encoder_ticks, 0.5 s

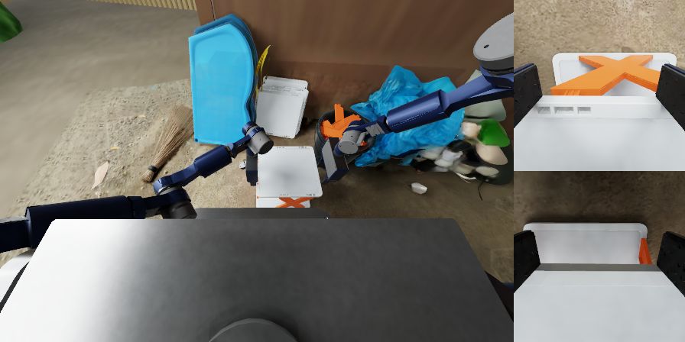R joints 2 88 -62 -76 -62 -32 -33, 476 -307 209, 0 1 -100, -100 0 0, 86. L joints -120 -121 139 -51 -6 92 -146, 473 14 208, -1 -1 -100, 100 0 -1, 86. Torso joints 10. Base. Camera 119 -2 903, 48 0 -88, 0 -100 0
2066,3054,1344,1185,1343,1688,1675,86,685,670,3631,1472,1984,3096,385,86,10,0,0,2048

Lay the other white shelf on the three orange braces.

2058,3054,1348,1191,1340,1694,1674,86,686,669,3628,1481,1983,3083,383,86,10,0,0,2048
